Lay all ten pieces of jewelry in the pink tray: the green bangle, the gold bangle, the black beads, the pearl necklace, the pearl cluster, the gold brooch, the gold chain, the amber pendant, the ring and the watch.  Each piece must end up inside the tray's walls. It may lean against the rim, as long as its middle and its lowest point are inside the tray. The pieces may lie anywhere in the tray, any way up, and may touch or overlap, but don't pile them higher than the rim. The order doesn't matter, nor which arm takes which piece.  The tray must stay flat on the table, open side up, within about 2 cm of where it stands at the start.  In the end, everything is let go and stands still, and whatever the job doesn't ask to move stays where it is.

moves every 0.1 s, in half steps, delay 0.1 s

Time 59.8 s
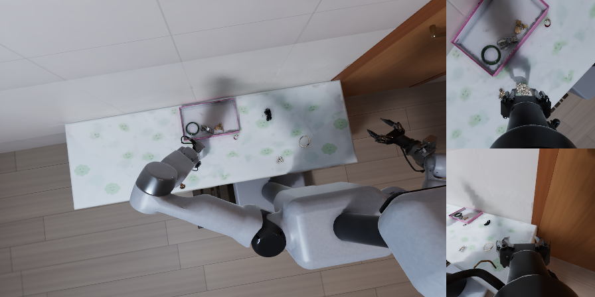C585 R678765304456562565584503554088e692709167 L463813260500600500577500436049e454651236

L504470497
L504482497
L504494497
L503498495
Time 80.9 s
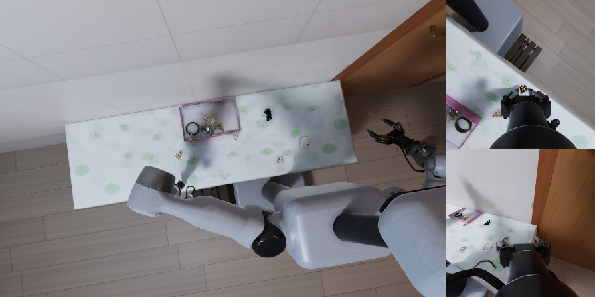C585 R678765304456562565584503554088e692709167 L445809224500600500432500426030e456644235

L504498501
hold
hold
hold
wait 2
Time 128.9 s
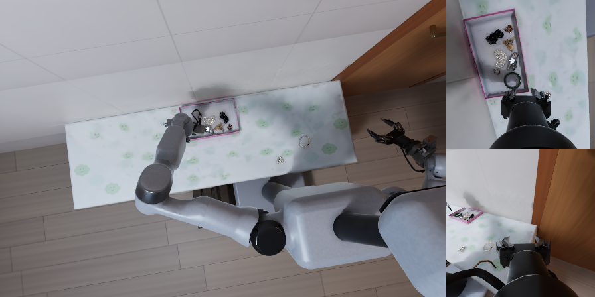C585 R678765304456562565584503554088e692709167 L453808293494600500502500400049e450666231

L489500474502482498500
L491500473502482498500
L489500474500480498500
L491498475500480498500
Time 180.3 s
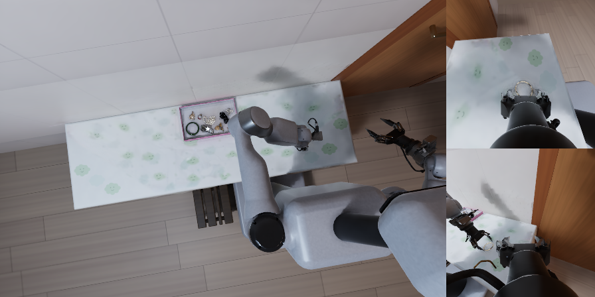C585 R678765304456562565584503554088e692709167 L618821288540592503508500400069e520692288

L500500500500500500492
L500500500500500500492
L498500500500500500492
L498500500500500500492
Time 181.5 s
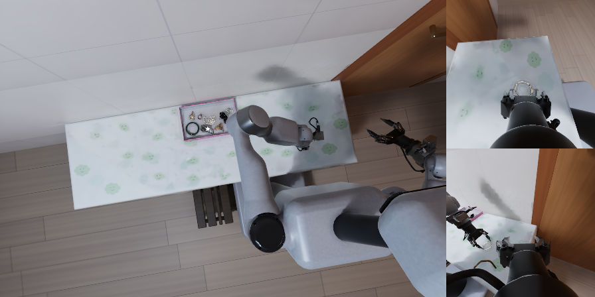C585 R678765304456562565584503554088e692709167 L618816288540592503508500400061e518689289

L503476504
L500472502
L502466502
L500468502e499468504
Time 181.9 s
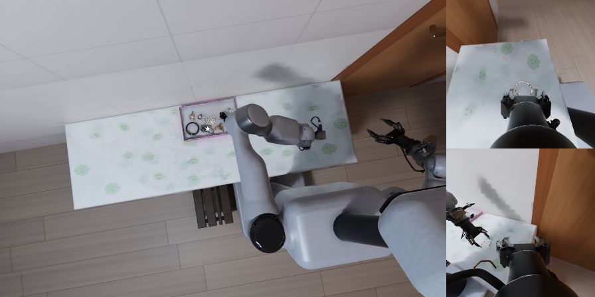C585 R678765304456562565584503554088e692709167 L618812288540592503508500400061e517686289

L500480502e503476504
L501492504
hold
hold
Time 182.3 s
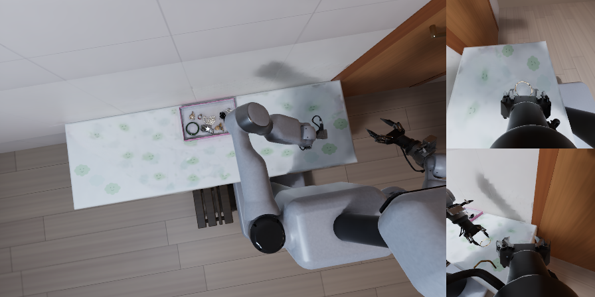C585 R678765304456562565584503554088e692709167 L618808288540592503508500400061e517682289

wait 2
L491496504500496500500
L479492506500492500500
L471490510500490500500
L474490511500490500500
L476490511500490500500
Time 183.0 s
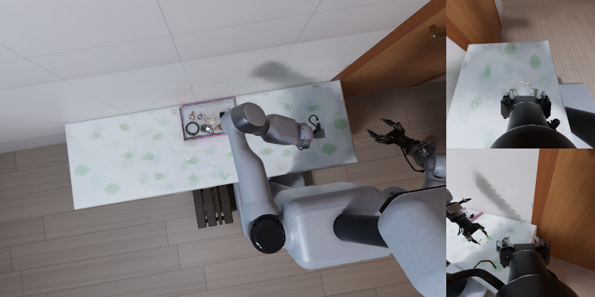C585 R678765304456562565584503554088e692709167 L614807290540592505514500401061e513681289

L476490511500490498500
L473492509500490498500
L472494512500490500500e483484497
L473496509500490500500e487482498
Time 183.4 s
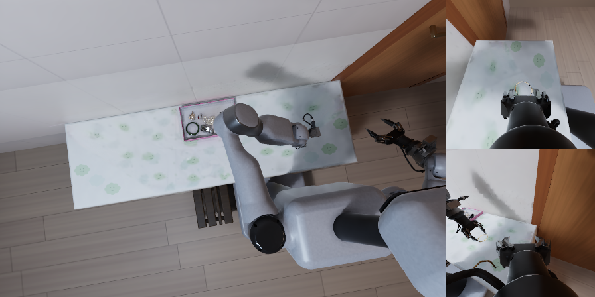C585 R678765304456562565584503554088e692709167 L609806292540591508521500402061e508680287

L472496512502490502500
L469496508500490500500
L471496508500490500500
L473498509500492500500
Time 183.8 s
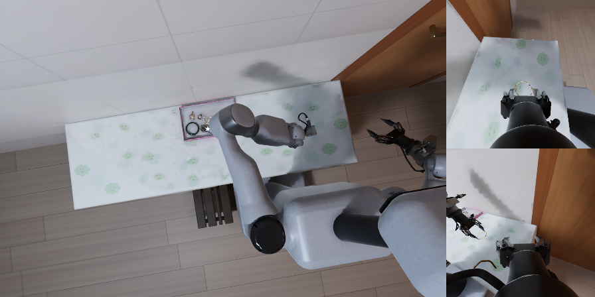C585 R678765304456562565584503554088e692709167 L603805294539591511528500404061e504678286

L475498507500492500500
L471498510500490500500
L471500510500490500500e485488495
L471500510500490500500e487486494
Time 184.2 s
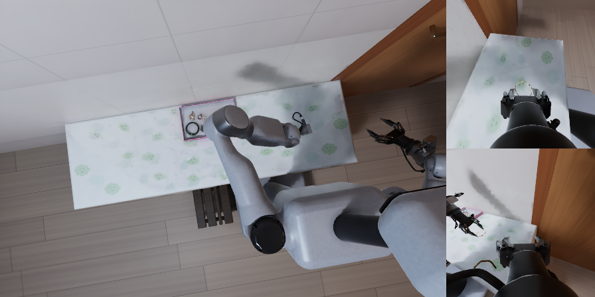C585 R678765304456562565584503554088e692709167 L598804296538591514534500406061e500677285

L469500510500490500500
L469500510500490500500
L469500510500490500500
L473500509500490500500
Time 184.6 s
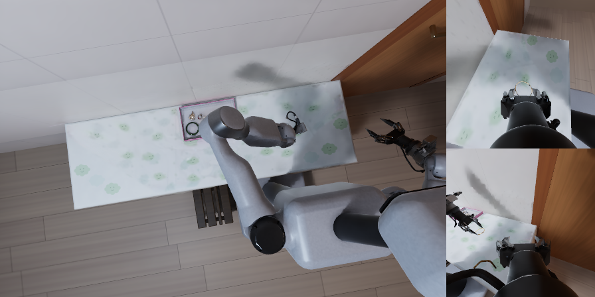C585 R678765304456562565584503554088e692709167 L592804298537591517540500409061e496676283

L471500510500490500500
L473500509500490500500
L469500510498490500500
L471500510500490500500e487488494
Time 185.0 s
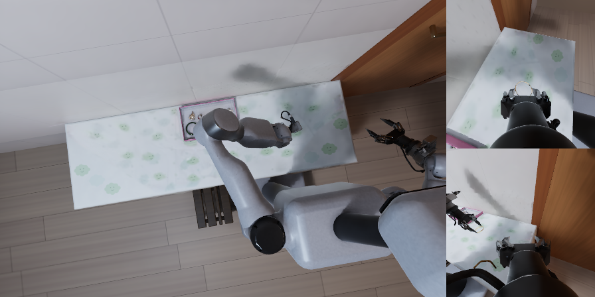C585 R678765304456562565584503554088e692709167 L587804300536591519547500412061e492675281

L472500512500490500500e489488494
L471500508500492500500
L469500510500490500500
L471500510500490500500
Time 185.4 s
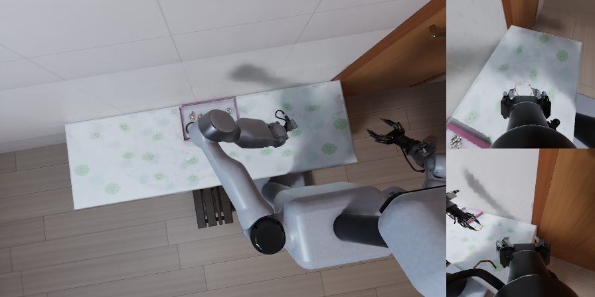C585 R678765304456562565584503554088e692709167 L581804302535591522553500415061e489673279

L473500509500490500500
L471500510500490500500
L471500510500490500500
L471500510500490500500e489490494
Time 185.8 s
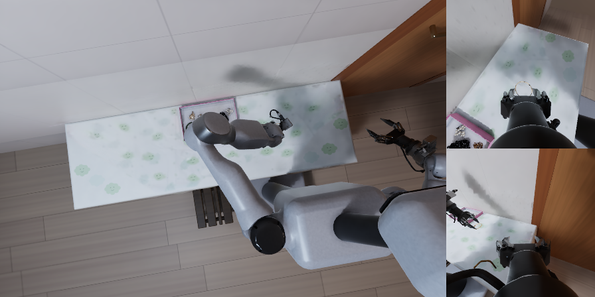C585 R678765304456562565584503554088e692709167 L576804303533591524559500419061e485673277

L471500510500490500500e491488494
L469500510500490502500
L470500512500490502500
L473500509500492500500
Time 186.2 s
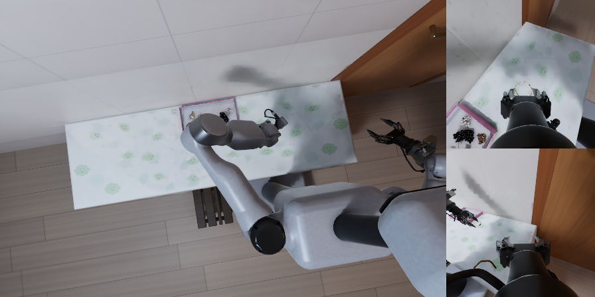C585 R678765304456562565584503554088e692709167 L570804305531591526564500423061e483672276

L471500510500490500500
L471500510500490500500
L471500510500490500500
L469500510500490500500
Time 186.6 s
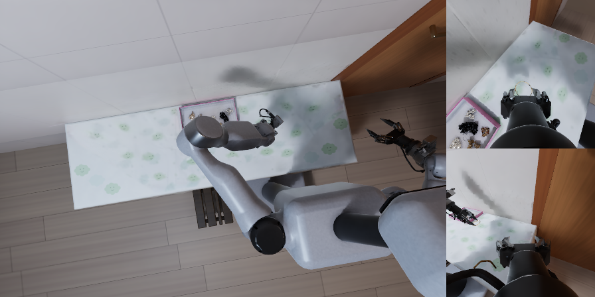C585 R678765304456562565584503554088e692709167 L564804307529591528569500428061e480671273

L470500512500490500500
L470500512500490500500
L470500512500490500500
L472500512500490500500
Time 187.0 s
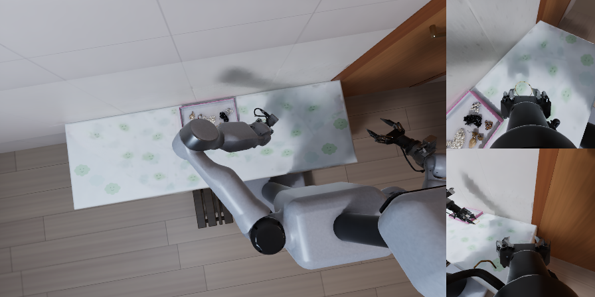C585 R678765304456562565584503554088e692709167 L559804309527591530574500433061e477671271

L470500514500490500500
L468500514500490500500
L466500515500488500500
L468500514500488500500
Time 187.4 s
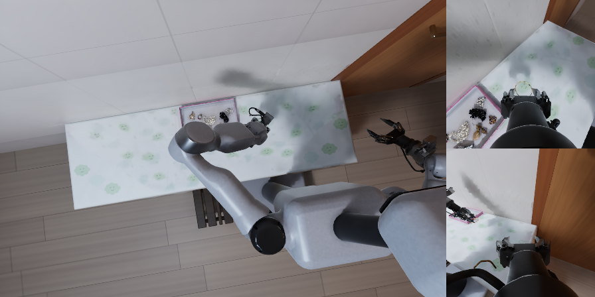C585 R678765304456562565584503554088e692709167 L554804311525592531578499438060e474670268

L468500514502490502500
L468500514502490502500
L468502512500490500500
L470500514500490500500
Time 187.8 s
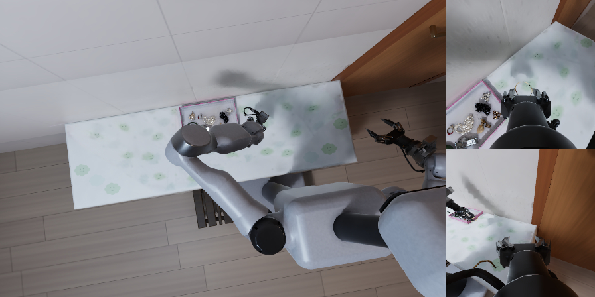C585 R678765304456562565584503554088e692709167 L548804313523591533582500443060e471670266

L470500514500490500500
L470500514500490500500
L466500515500488500500
L466500515502488500500
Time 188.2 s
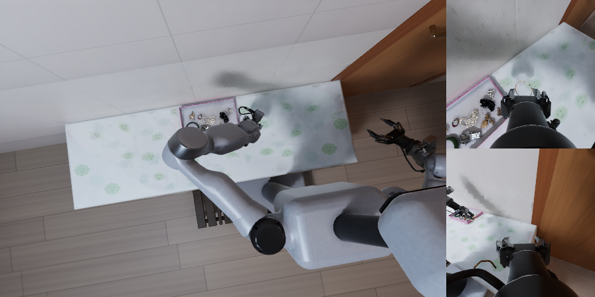C585 R678765304456562565584503554088e692709167 L543805314521592534586499449060e469670264

L466500515502490502500
L468502512500490502500
L468500512500488500500
L468500514500490500500
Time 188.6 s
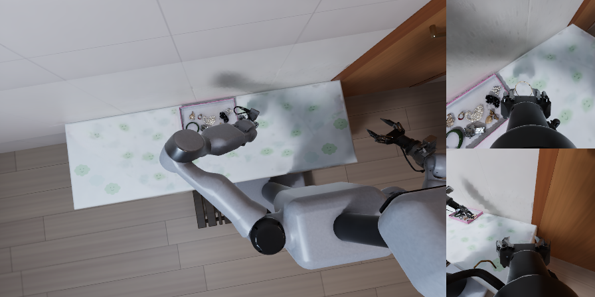C585 R678765304456562565584503554088e692709167 L537805316518592536590500456060e467670261

L468498514500490500500
L470498514500490500500
L470500514500490500500
L468500514502490500500
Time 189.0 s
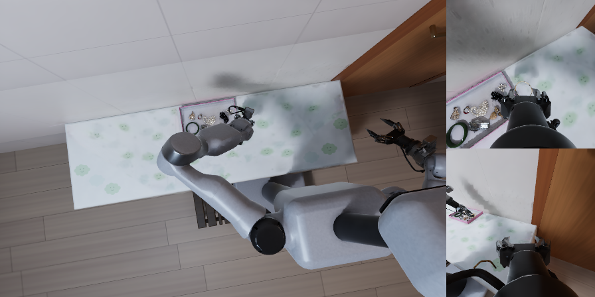C585 R678765304456562565584503554088e692709167 L531805318516592537592499462060e465670259

L468498514502488502500
L468500512500488502500
L472500514500490500500
L470500514500490500500
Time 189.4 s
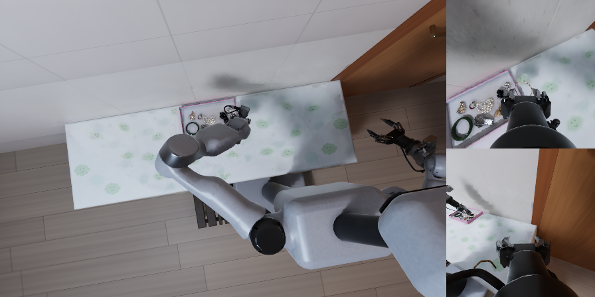C585 R678765304456562565584503554088e692709167 L526805320512592538595500469060e464670257

L470500514500490500500
L470498514500490500500
L468498514502490500500
L468498514502490500500
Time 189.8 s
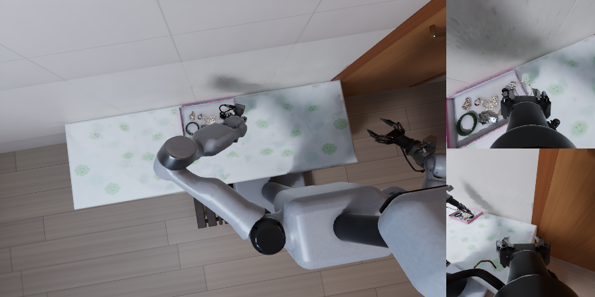C585 R678765304456562565584503554088e692709167 L520805322510592539597500475060e463670256

L468500514500490500500
L468500514500490500500
L468500512500488500500
L472500512500490500500
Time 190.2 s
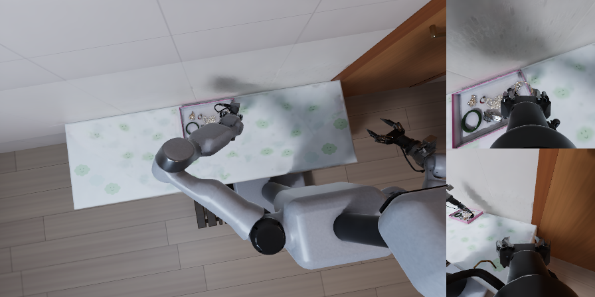C585 R678765304456562565584503554088e692709167 L514805324507592539598500482060e461670254

L472498514502490500500
L470500512500490500500
L467502510500490500500
L468502512500490500500
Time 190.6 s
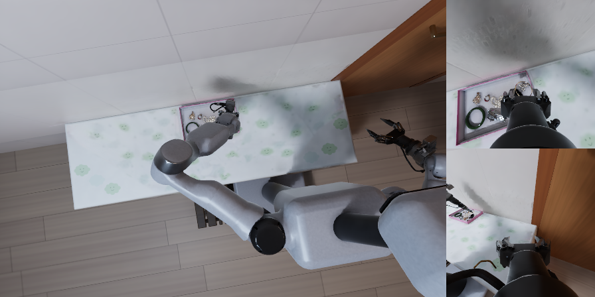C585 R678765304456562565584503554088e692709167 L509804326505591540599500489060e460670253

L467502510500488500500
L468500512500488500500
L467500510500490500500
L469500510500490502500
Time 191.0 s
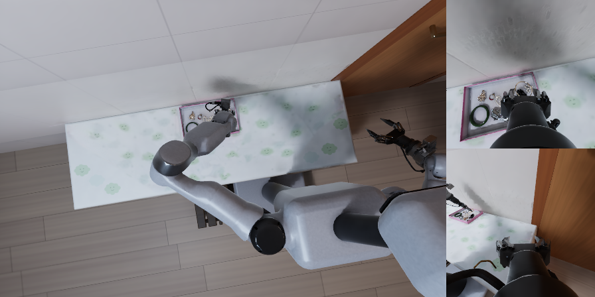C585 R678765304456562565584503554088e692709167 L503805328502592540600500496060e460670252

L471504510500490502500
L472508512500490500500
L470512512500490500500
L470512512500488500500
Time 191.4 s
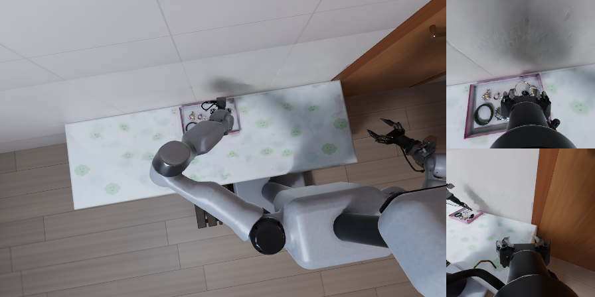C585 R678765304456562565584503554088e692709167 L498805330498592540600500503060e459671251

L471510510500488500500
L472510512502490500500
L472510512502490500500
L475510507500492500500
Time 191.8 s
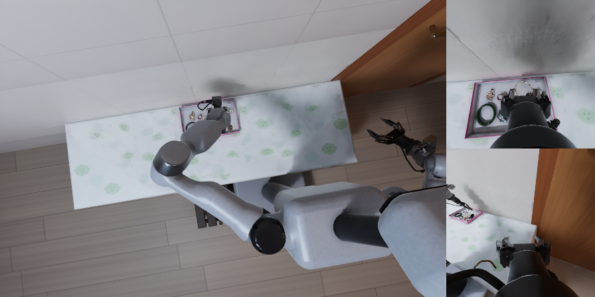C585 R678765304456562565584503554088e692709167 L493807332496591540599500510060e460672251

L485514505
L493520503500496500500e511502516
L498522502e514502520
L496520501500498500500
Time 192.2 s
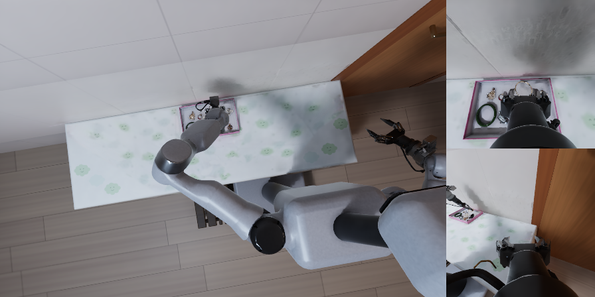C585 R678765304456562565584503554088e692709167 L490810333494591540599500514060e460674253

L492518502
L496520499498498500500
L496516501
L498514500500498500500
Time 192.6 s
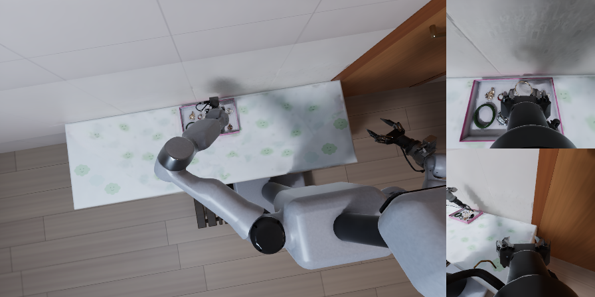C585 R678765304456562565584503554088e692709167 L490814333494592540599500515060e462675255

L496514501e511498514
L498512500e514496518
L494510503500498502500
L494508503
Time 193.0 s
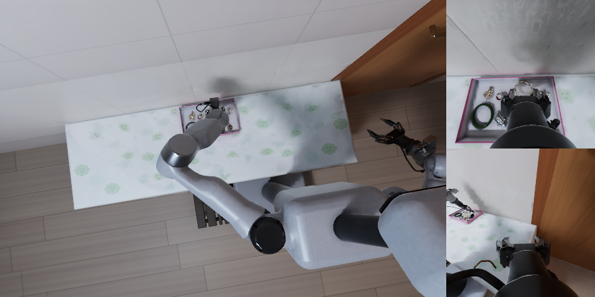C585 R678765304456562565584503554088e692709167 L490816333493592540599500516060e464675257

L496512501
L496512499
L496512501
L498512502500498498500e513496516
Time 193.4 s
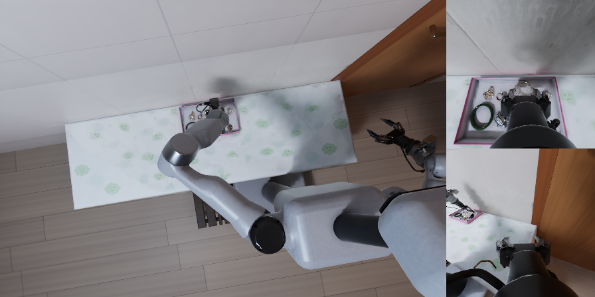C585 R678765304456562565584503554088e692709167 L489818333493591540599501517060e465676258

L498512502e514496518
L494504503
L494504503500500502514
L496506503500500502512
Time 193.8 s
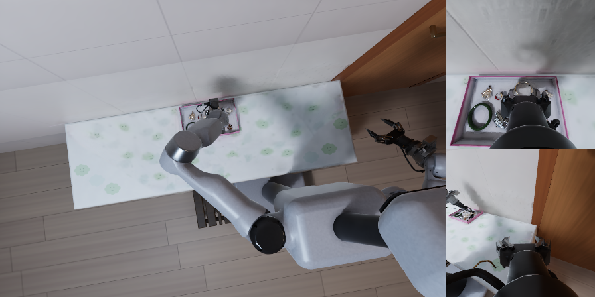C585 R678765304456562565584503554088e692709167 L489820333493592539598500518062e466676260

L498504500500498500509
L496504499
L496502501e505496505
L496502501e505496505
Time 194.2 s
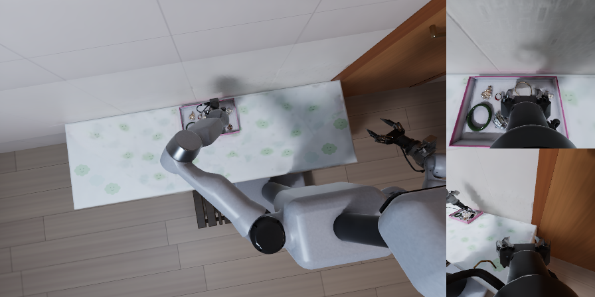C585 R678765304456562565584503554088e692709167 L489820333493592539598500519072e467676261

hold
hold
hold
hold
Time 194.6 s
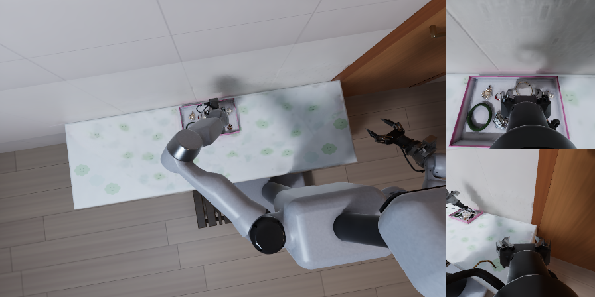C585 R678765304456562565584503554088e692709167 L489820333492592539598500519072e467675261

hold
L500488500
L500476500
L502470498
L501472496
L503474495
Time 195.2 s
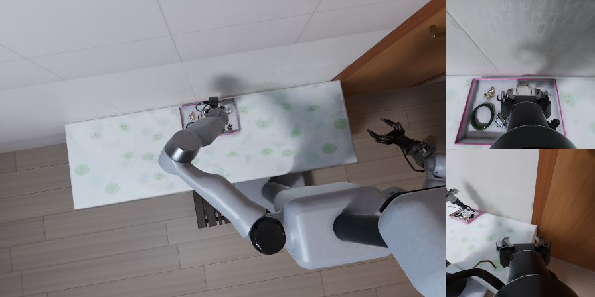C585 R678765304456562565584503554088e692709167 L489816334492591540598500519072e466672260

L497474494500502500515
L490474492500502500515
L486476492500500500511
L489476494
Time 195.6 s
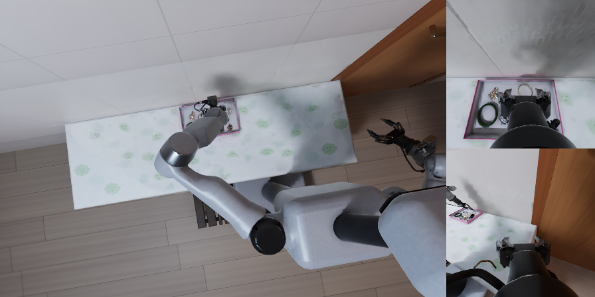C585 R678765304456562565584503554088e692709167 L487810334492591540598500518085e464669257

L489476494
L489474494
L489474494
L493482493
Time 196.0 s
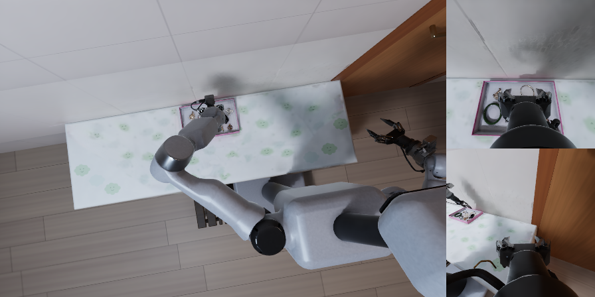C585 R678765304456562565584503554088e692709167 L484805333492591540598500519086e462665254

L486488492
L480492492
L474490493
L472490493
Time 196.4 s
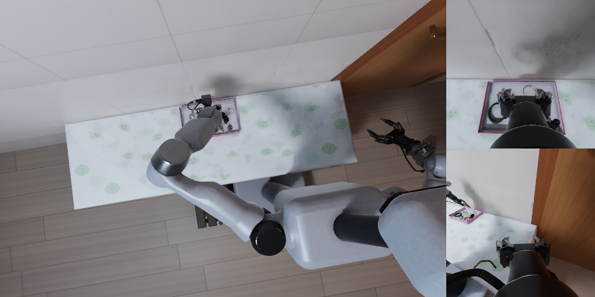C585 R678765304456562565584503554088e692709167 L481802332493591540598500518086e460663251

L470490494
L470490494
L472490493
L473490495
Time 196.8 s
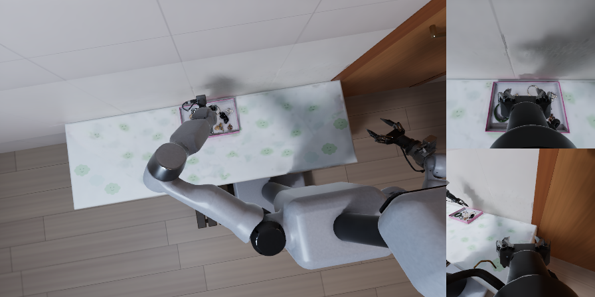C585 R678765304456562565584503554088e692709167 L476800331493591540598500518086e458661248

L473492495
L470492494
L470492494
L470492494
